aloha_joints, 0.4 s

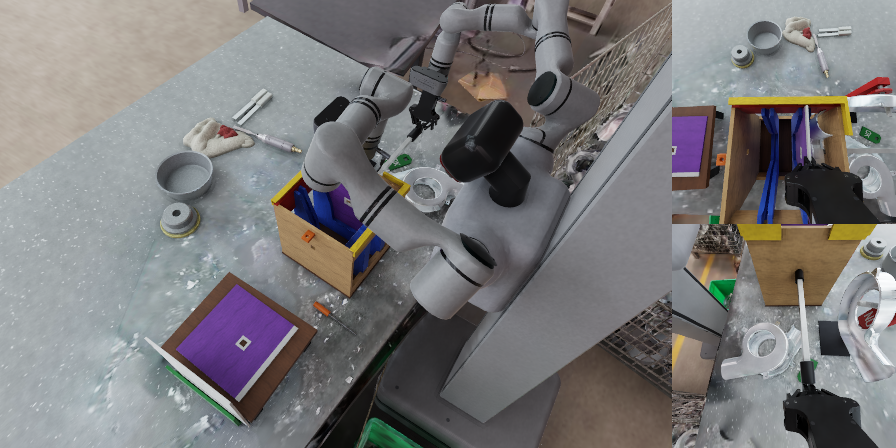R joints 35 48 -127 -76 -69 -75 98, 310 -343 141, 1 26 -97, 100 -4 0, 6. L joints -104 -81 141 81 83 86 -262, 324 5 236, 18 -1 -98, -5 -100 0, 4. Camera -27 595 1090, 31 -46 -83, -83 -56 0
[-1.815, -1.411, 2.454, 1.420, 1.450, 1.504, -4.579, 0.06, 0.603, 0.838, -2.220, -1.329, -1.207, -1.302, 1.708, 0.10]

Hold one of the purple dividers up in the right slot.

[-1.794, -1.428, 2.472, 1.436, 1.474, 1.479, -4.592, 0.00, 0.603, 0.838, -2.220, -1.329, -1.207, -1.302, 1.708, 0.10]
